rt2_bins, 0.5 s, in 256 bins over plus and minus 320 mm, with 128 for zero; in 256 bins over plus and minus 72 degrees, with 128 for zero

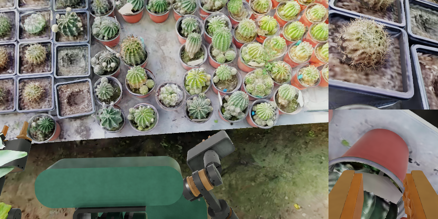R 293 -207 186, 37 -10 -92, -47 83 -29, 15. L 345 424 241, 92 -1 -38, 10 -95 28, 72. Camera 222 -56 1101, 19 -1 -98, -2 -100 0

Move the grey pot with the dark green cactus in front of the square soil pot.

0 122 152 127 125 106 114 204 128 128 128 128 128 128 0
